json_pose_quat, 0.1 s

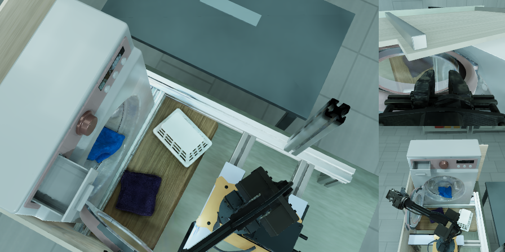R 196 211 322, 48 -9 -87, 88 -1 48, 19. Camera 86 94 1147, 11 -22 -97, -89 -46 0
{"arm": {"position": [0.196, 0.211, 0.322], "rotation": [0.205, 0.696, 0.672, 0.147], "gripper": 0.019}}

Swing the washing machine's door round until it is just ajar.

{"arm": {"position": [0.187, 0.180, 0.322], "rotation": [0.191, 0.671, 0.699, 0.157], "gripper": 0.020}}
